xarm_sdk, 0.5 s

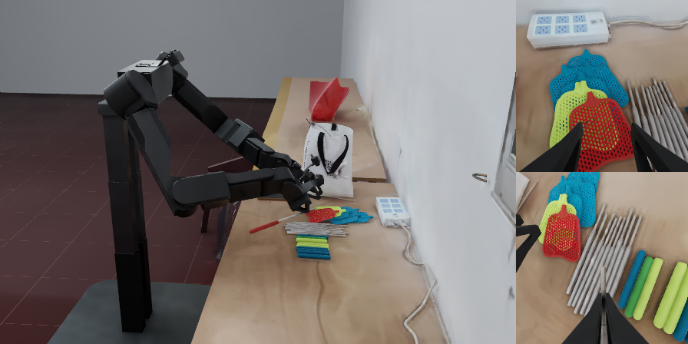R 554 -145 101, 40 46 -79, 37 -87 -32, 4. L 596 13 94, 78 -13 -61, -13 -99 3, 48. Camera 573 -1763 821, -10 93 -34, 99 11 0
right.set_servo_cartesian([553.8, -144.8, 100.5, -157.9, -31.5, 11.0])
right.set_gripper_position(32)
left.set_servo_cartesian([595.6, 12.7, 93.7, 176.9, -52.3, -5.3])
left.set_gripper_position(404)

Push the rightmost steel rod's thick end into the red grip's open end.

right.set_servo_cartesian([530.9, -153.8, 95.8, -164.7, -31.4, 26.8])
right.set_gripper_position(0)
left.set_servo_cartesian([659.1, 29.5, 68.0, 180.3, -54.1, -1.2])
left.set_gripper_position(407)
